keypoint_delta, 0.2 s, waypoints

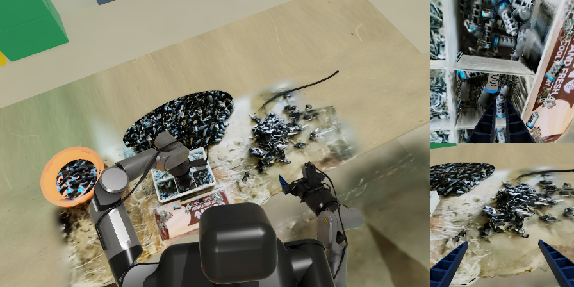R 281 1076 358, -31 57 76, 94 4 35, 101. L -163 1187 339, 5 98 -19, 50 -19 -84, 11. Camera 1215, -2 91 41, 100 2 0

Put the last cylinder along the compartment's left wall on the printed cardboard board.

L498458491494502511506498493
